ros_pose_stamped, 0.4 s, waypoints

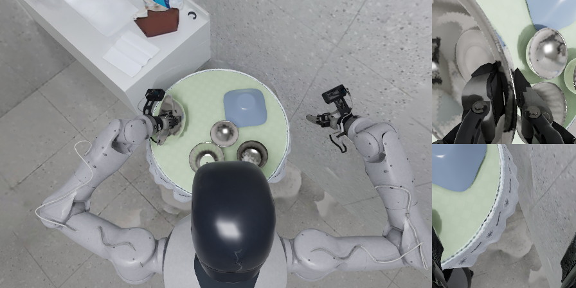R 483 -355 233, 70 36 -62, 45 -89 0, 120. L 478 167 172, 49 -52 -70, -24 -85 46, 4. Camera 43 14 1142, 32 1 -95, 0 -100 -1
right_pose: {position: {x: 0.4828, y: -0.3550, z: 0.2332}, orientation: {x: -0.875, y: -0.209, z: -0.425, w: 0.102}}
right_gripper: {position: 0.1200}
left_pose: {position: {x: 0.4775, y: 0.1675, z: 0.1716}, orientation: {x: 0.921, y: -0.047, z: 0.280, w: 0.266}}
left_gripper: {position: 0.0040}

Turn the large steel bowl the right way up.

right_pose: {position: {x: 0.4827, y: -0.3549, z: 0.2330}, orientation: {x: -0.875, y: -0.209, z: -0.425, w: 0.102}}
left_pose: {position: {x: 0.4968, y: 0.1334, z: 0.1304}, orientation: {x: 0.940, y: -0.178, z: 0.283, w: 0.068}}
left_gripper: {position: 0.0000}
